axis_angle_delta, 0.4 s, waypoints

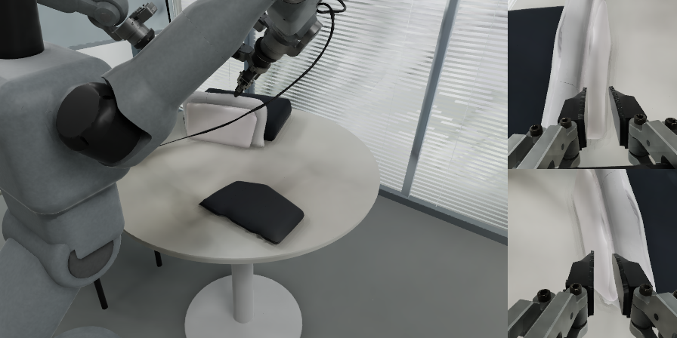R 527 -15 192, 10 60 -79, 97 12 22, 18. L 480 121 188, 43 -45 -78, -86 -46 -20, 18. Camera -289 -696 635, 66 51 -55, 61 -79 0

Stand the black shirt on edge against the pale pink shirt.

right position: -0.5 0.4 -0.1; rotation: 0.50 0.68 0.54 0.8; gripper: 1.8
left position: 0.0 -0.2 0.1; rotation: -0.58 -0.19 -0.79 0.3; gripper: 1.8
